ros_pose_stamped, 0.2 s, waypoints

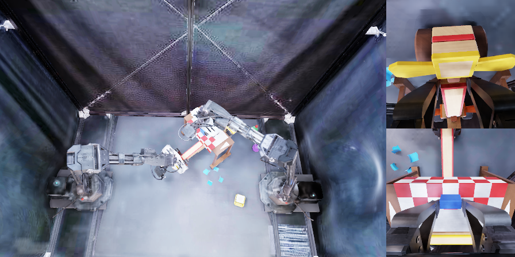R 241 -73 213, -1 2 -100, 78 63 1, 31. L 157 18 59, 32 -38 -87, 77 64 1, 31. Camera -228 6 1245, 42 -3 -91, 1 -100 3
right_pose: {position: {x: 0.2408, y: -0.0735, z: 0.2130}, orientation: {x: -0.431, y: -0.902, z: -0.006, w: 0.006}}
right_gripper: {position: 0.0315}
left_pose: {position: {x: 0.1568, y: 0.0181, z: 0.0593}, orientation: {x: 0.413, y: 0.873, z: -0.108, w: 0.234}}
left_gripper: {position: 0.0311}

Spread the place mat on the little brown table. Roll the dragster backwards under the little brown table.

right_pose: {position: {x: 0.2416, y: -0.0765, z: 0.2079}, orientation: {x: -0.430, y: -0.903, z: -0.001, w: 0.004}}
right_gripper: {position: 0.0179}
left_pose: {position: {x: 0.1563, y: 0.0173, z: 0.0593}, orientation: {x: 0.417, y: 0.873, z: -0.108, w: 0.231}}
left_gripper: {position: 0.0180}
